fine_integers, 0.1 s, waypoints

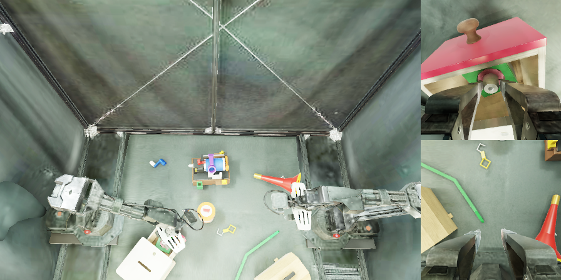R -1 -255 238, 0 29 -96, 100 1 0, 26. L -84 183 74, -16 20 -97, -78 -62 0, 21. Camera -229 12 1245, 45 0 -89, 2 -100 1
-86,-25523,23811,-20567,-20733,-3028,2588,-8422,18298,7409,-27095,13124,3593,2091

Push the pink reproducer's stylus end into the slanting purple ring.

-27,-24496,23709,-20510,-20014,-3329,4848,-8417,18299,8562,-27110,13212,3607,0
